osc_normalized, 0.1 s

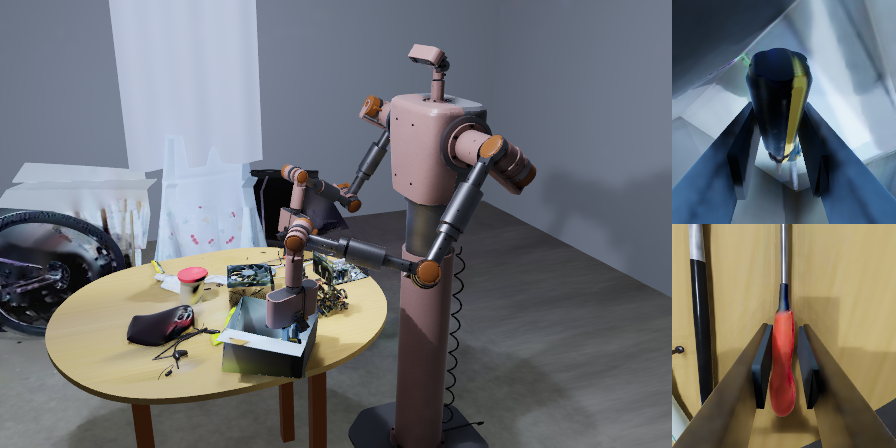R 415 -283 14, 21 5 -98, 25 -97 0, 17. L 588 350 49, 4 -12 -99, 93 37 -1, 23. Camera 950 1673 872, -32 -88 -34, -94 35 0

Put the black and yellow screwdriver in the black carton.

[-0.001, -0.003, 0.000, 0.000, 0.000, 0.000, 1.00, -0.002, 0.003, 0.046, 0.000, 0.000, 0.000, 0.11]
